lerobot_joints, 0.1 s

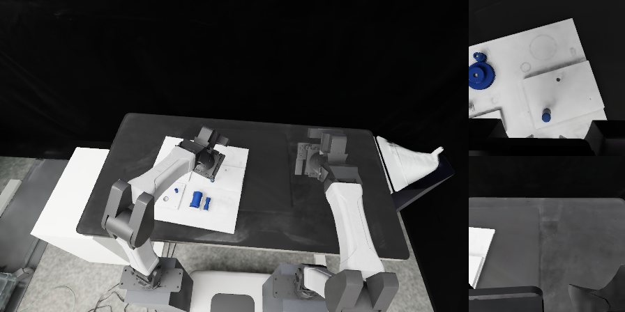R joints -1 72 70 -42 -1 0, 332 -251 207, 72 1 -69, 1 -100 0, 72. L joints -24 99 78 -44 0 0, 343 95 93, 39 -18 -91, -41 -91 0, 36. Camera -118 -5 913, 56 1 -83, 5 -100 3
{"right_j1.pos": -0.6, "right_j2.pos": 72.4, "right_j3.pos": 70.0, "right_j4.pos": -41.6, "right_j5.pos": -0.9, "right_j6.pos": -0.4, "right_grip.pos": 97, "left_j1.pos": -24.2, "left_j2.pos": 99.2, "left_j3.pos": 78.0, "left_j4.pos": -43.5, "left_j5.pos": 0.2, "left_j6.pos": 0.0, "left_grip.pos": 49}

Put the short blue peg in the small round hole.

{"right_j1.pos": -0.6, "right_j2.pos": 72.4, "right_j3.pos": 70.0, "right_j4.pos": -41.6, "right_j5.pos": -0.9, "right_j6.pos": -0.4, "right_grip.pos": 97, "left_j1.pos": -24.1, "left_j2.pos": 102.3, "left_j3.pos": 76.6, "left_j4.pos": -39.4, "left_j5.pos": 0.1, "left_j6.pos": 0.0, "left_grip.pos": 49}
